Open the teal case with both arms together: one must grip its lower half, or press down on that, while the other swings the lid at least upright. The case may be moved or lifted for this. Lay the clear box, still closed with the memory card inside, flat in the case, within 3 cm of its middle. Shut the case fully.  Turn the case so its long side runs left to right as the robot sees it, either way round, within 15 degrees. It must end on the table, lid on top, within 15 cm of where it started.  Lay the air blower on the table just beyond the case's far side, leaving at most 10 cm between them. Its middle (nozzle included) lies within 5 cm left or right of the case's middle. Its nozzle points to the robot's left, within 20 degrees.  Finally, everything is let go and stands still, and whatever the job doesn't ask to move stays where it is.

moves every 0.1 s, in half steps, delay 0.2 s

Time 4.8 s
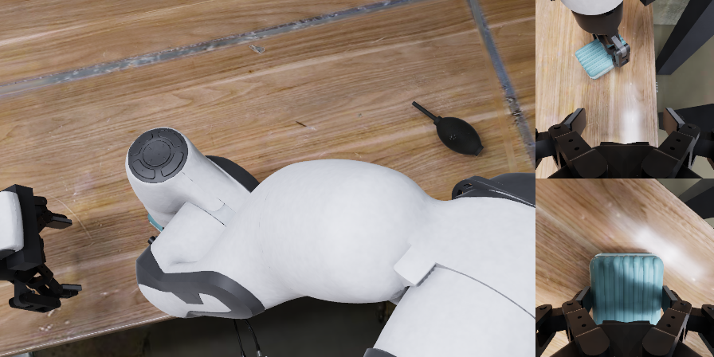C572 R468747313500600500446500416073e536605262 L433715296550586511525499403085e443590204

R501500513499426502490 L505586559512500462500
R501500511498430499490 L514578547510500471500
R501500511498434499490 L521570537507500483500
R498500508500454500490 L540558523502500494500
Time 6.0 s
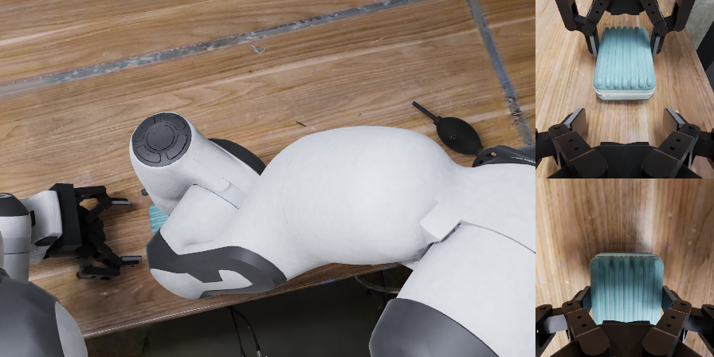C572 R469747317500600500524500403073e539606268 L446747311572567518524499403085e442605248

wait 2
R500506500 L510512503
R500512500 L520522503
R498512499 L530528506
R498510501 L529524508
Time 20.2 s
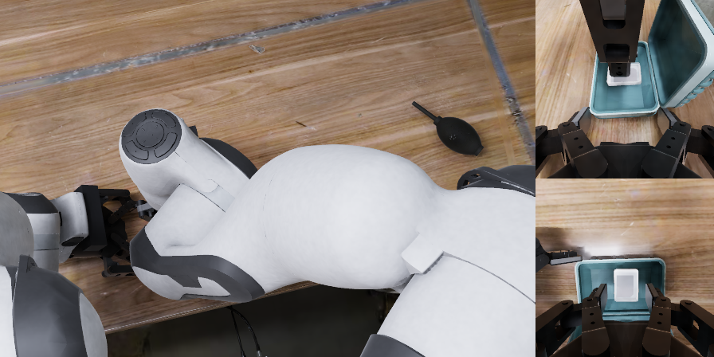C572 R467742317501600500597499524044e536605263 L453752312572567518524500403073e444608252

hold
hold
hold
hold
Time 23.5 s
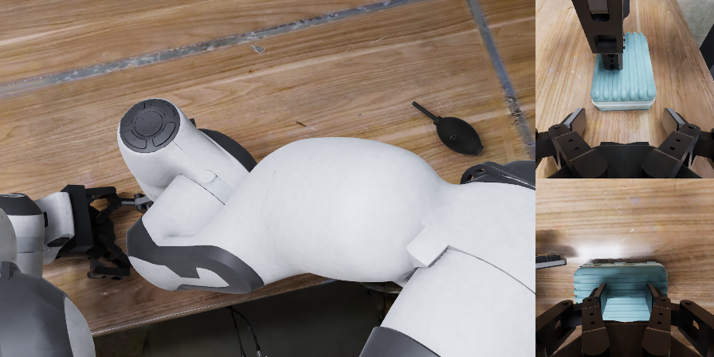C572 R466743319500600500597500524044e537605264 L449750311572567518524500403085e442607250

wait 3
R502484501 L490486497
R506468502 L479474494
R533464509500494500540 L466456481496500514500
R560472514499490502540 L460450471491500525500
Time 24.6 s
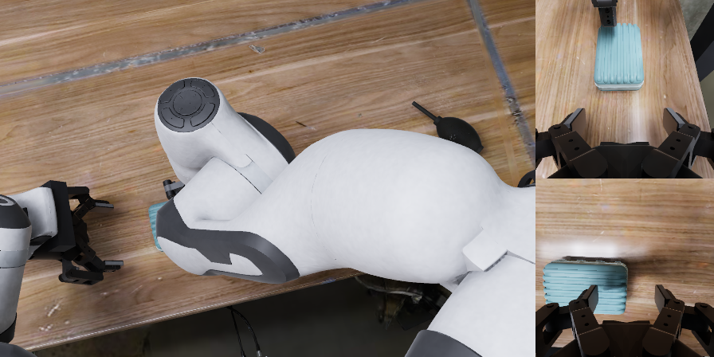C572 R485737325501600500594499534073e546600261 L437737305552584514524501403085e444596231

R617492533499480502500 L445440457486500544500
R618492531499480502500 L445440457488500546500
R617492533499480502500 L445442457489500543500
R619492533499482502500 L449444458489500543500
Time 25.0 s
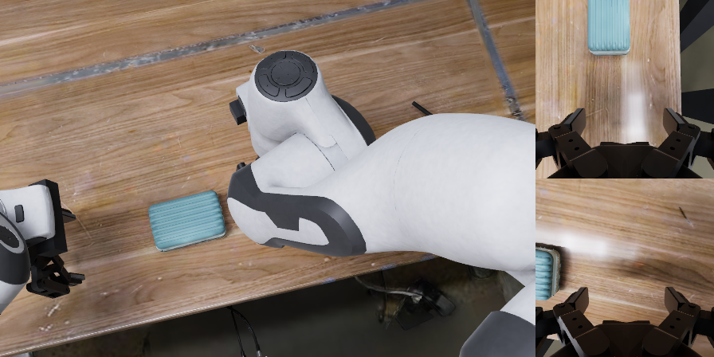C572 R510736333501600500588499548085e555596260 L425725298524597506524500403085e444589210

R619494533499482502500 L464460470490500530500
R616494532501480502500 L476472481494500521500
R616492532501480502500 L490490489498500508500
R617492533499480502500 L495496495
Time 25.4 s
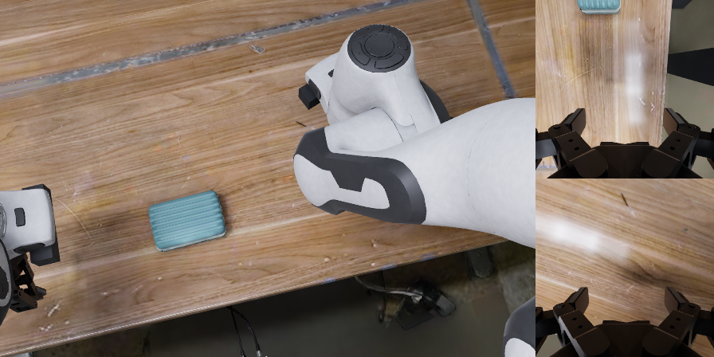C572 R536735341501600499580500560085e563595260 L417716292501600500524500403085e444588197

R617492533499480502500
R616494537499480502500
R613496536500482500500
R607496534500482500500
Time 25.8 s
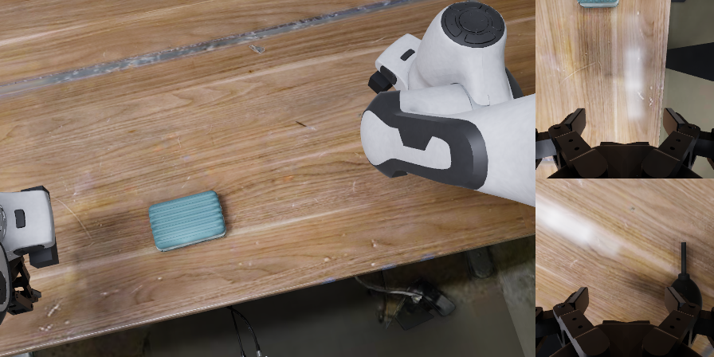C572 R562734348501600500570500571085e569595261 L417716291500600500524500403085e445588196

R576494526499486502500
R549496517499492502500
R513498507
hold
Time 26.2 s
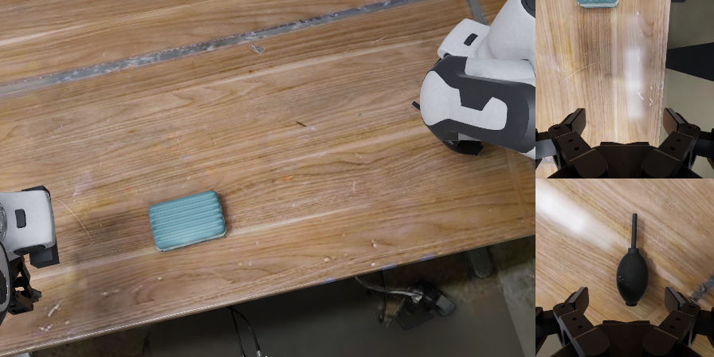C572 R580734354501600499563500577085e573596264 L417715291500600500524500403085e445588196

R496498499
hold
hold
hold
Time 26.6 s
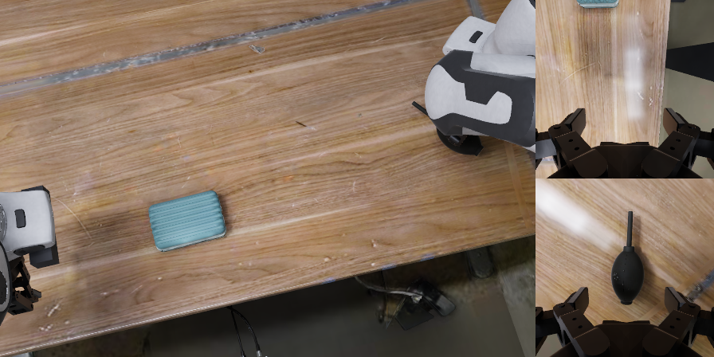C572 R580734354501600499563500578085e573596265 L417715291500600500524500403085e445588196

hold
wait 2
R501524502500502500500
R503546505500506500500
R502570507500506500485
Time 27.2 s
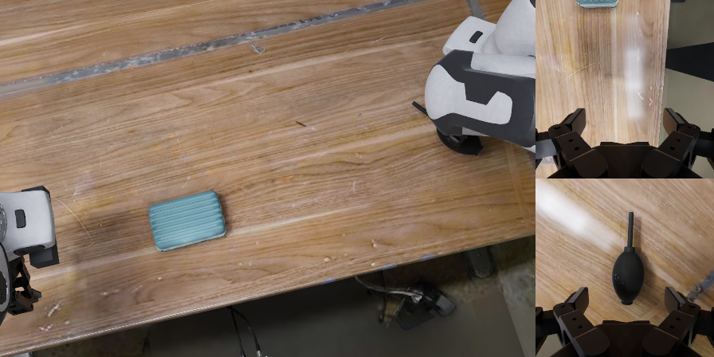C572 R580734354500600500563500577085e573597267 L417715291500600500524500403085e445588196

R502572509500504500485
R500552506500502500488
R501538504
R499516504500500500460
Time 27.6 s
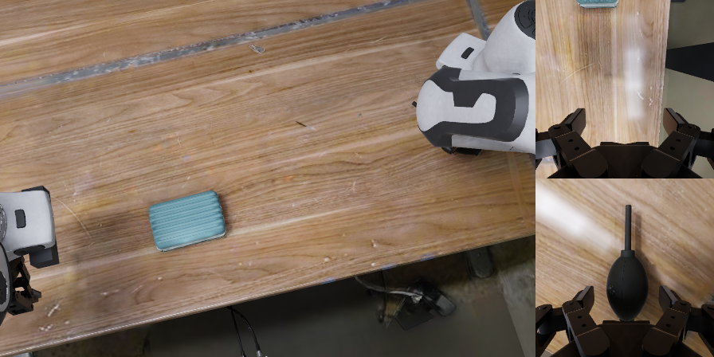C572 R580748354500600499566500575070e573602274 L417715291500600500524500403085e445588196

R499506504500500500460
R501500502500500500460
R502500501500500500460
R500498500500500500460
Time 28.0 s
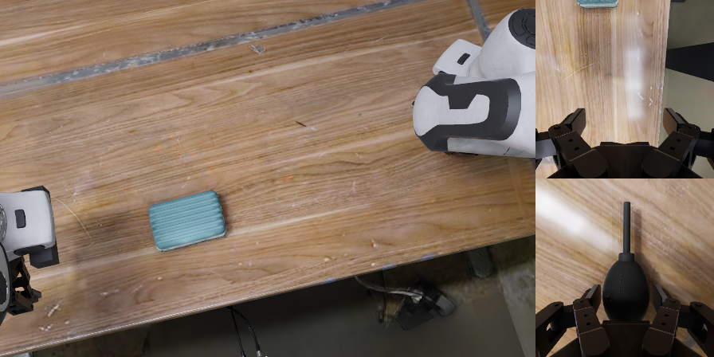C572 R580750355500600500566500575049e574603276 L417715291500600500524500403085e445588196

R500498500500500500460
R492484500500498500460
R486470498500496500460
R448464493500488500490
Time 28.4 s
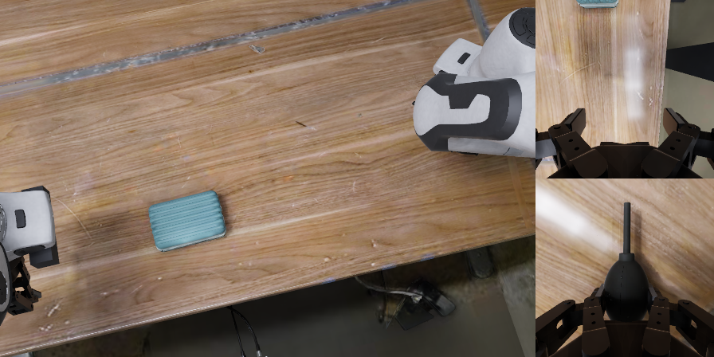C572 R580749355500600500565500576041e573602275 L417715291500600500524500403085e445588196

R418468489498480499490
R388482487498474499490
R383486488501474498490
R386494487501474498490
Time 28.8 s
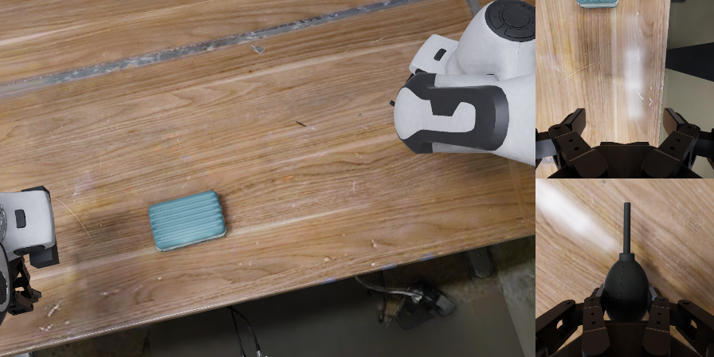C572 R564743353499600499554501584041e570600271 L417715291500600500524500403085e445588196

R384498486501472498490
R383500488500472500490
R385500490500474500490
R385502490499474498490
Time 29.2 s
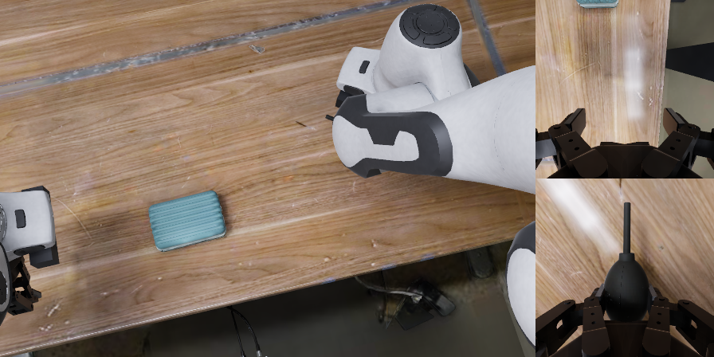C572 R538742350500600500535500594041e563600270 L417715291500600500524500403085e445588196

R382502492499472498490
R380500491501472498490
R382500492500474500490
R385500490501474498490
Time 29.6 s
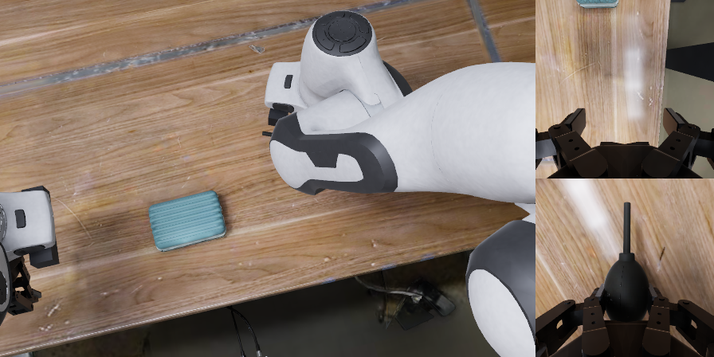C572 R513742347500600500514500599041e556602272 L417715291500600500524500403085e445588196

R384502494501472498490
R382504494501472498490
R382506492499474498490
R394514493499476498490
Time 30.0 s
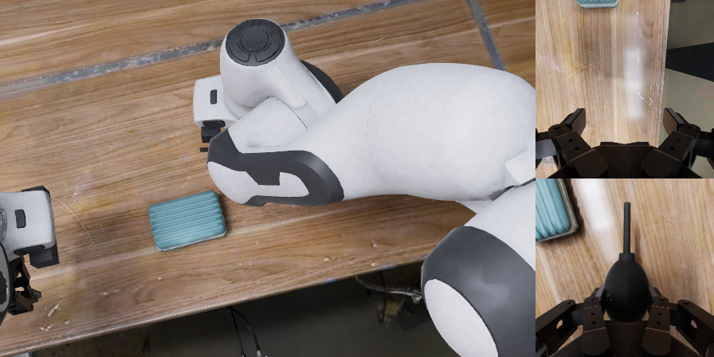C572 R488742344500600500493500600041e549607275 L417715291500600500524500403085e445588196

R404522495501478498490
R438526500500484500490
R462524502501490498490
R490520506
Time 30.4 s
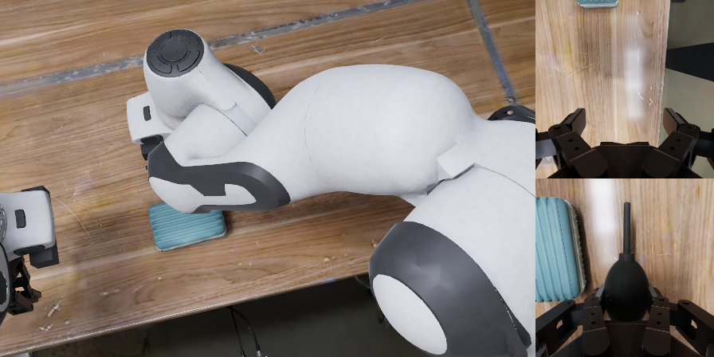C572 R468746342500600499477501597041e541614280 L417715291500600500524500403085e445588196

R495522503
R499514502
R501506504
R501504504
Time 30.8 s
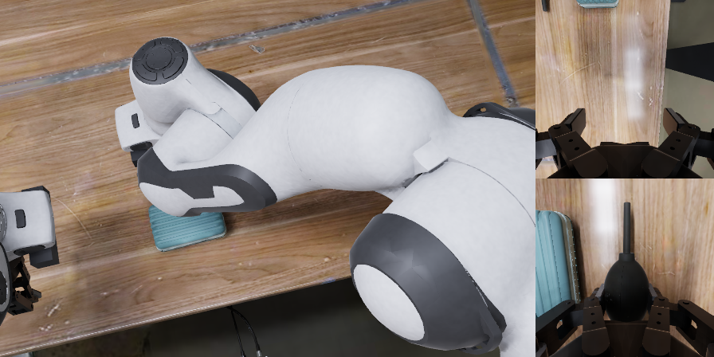C572 R466749342500600499475501597041e539617282 L417715291500600500524500403085e445588196

R501504504
R501504504
R501504504
R501504504
R501504504
R501502504
R501502504
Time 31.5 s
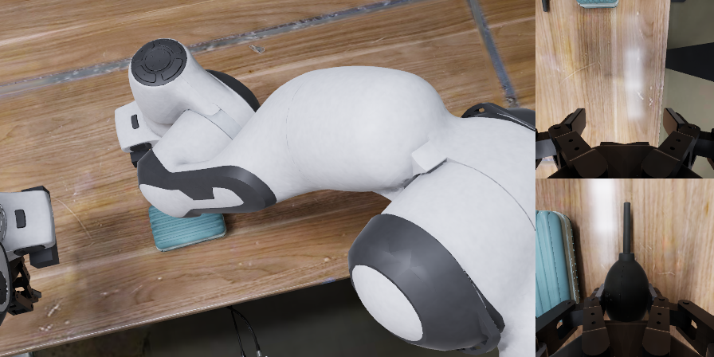C572 R466749342501600499475501597041e539617282 L417715291500600500524500403085e445588196

R501502504
R501502504
R501502504
R501502504502500501529
R501502504502500501529
R501502504502500501529
R500498500500500500522
R497470495498500499528
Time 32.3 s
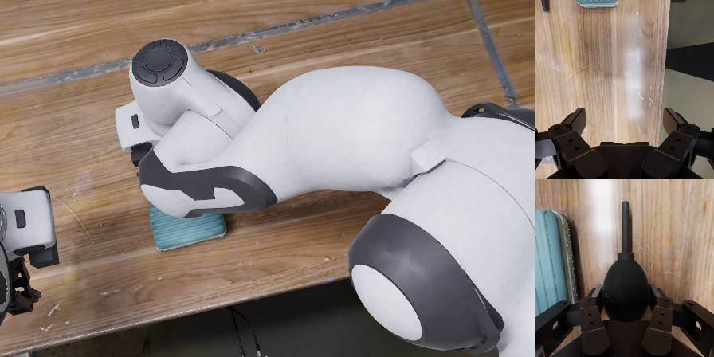C572 R467750343500600500476500597057e539617281 L417715291500600500524500403085e445588196

R499446496498500499519
R517414492498502499512
R531400485
R553390472
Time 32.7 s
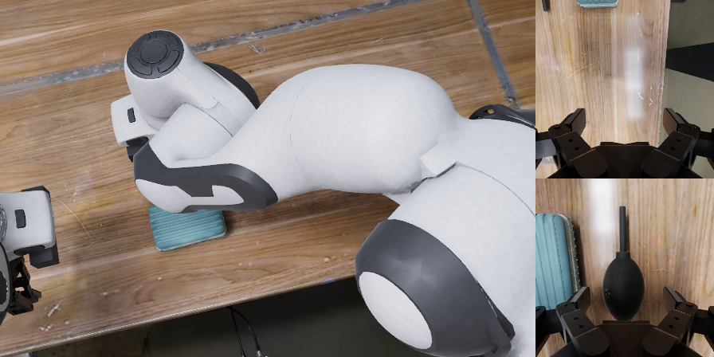C572 R467741343501600500476500597084e542612277 L417715291500600500524500403085e445588196

R563388465
R553416471
R537444479
R511484488
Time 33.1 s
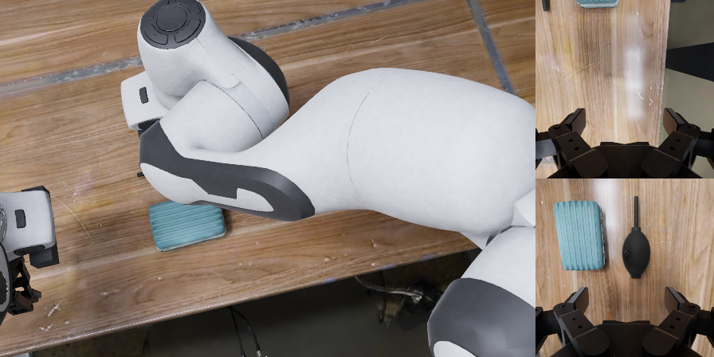C572 R478718338501600500476500597084e550601266 L417715291500600500524500403085e445588196

R503498495
hold
hold
hold
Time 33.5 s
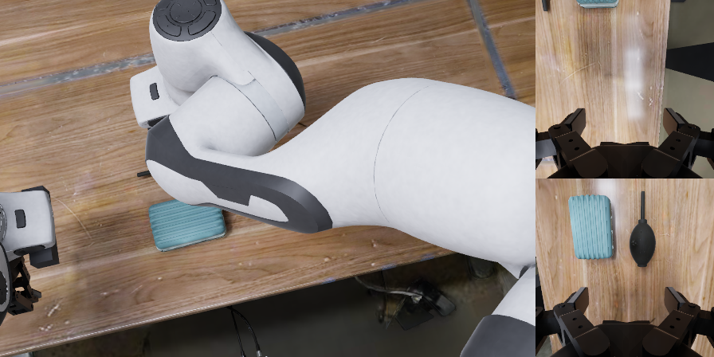C572 R479716337501600500476501597084e552598262 L417715291500600500524500403085e445588196

hold
hold
hold
hold
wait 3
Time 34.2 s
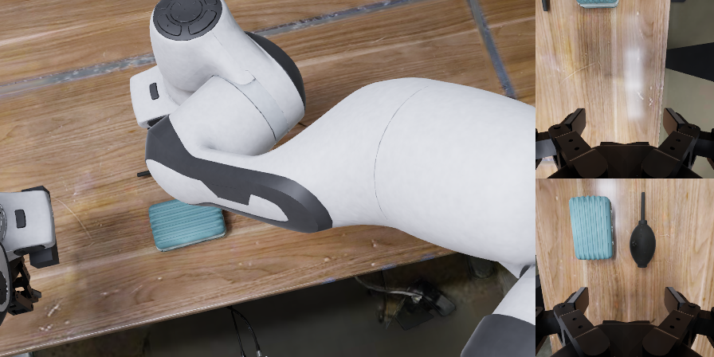C572 R479716337501600499476501597084e553598262 L417715291500600500524500403085e445588196

hold
hold
hold
hold
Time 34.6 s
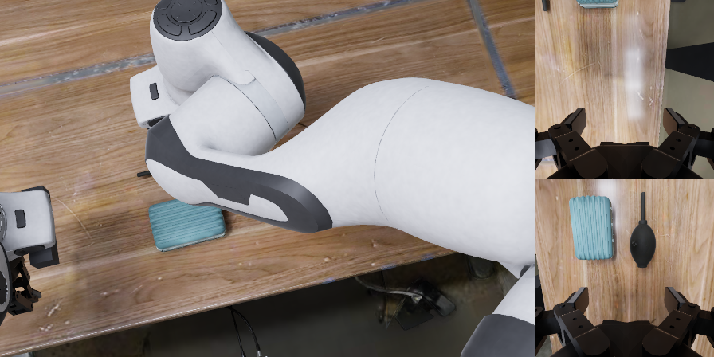C572 R479716337501600499476501597084e553598262 L417715291500600500524500403085e445588196

done
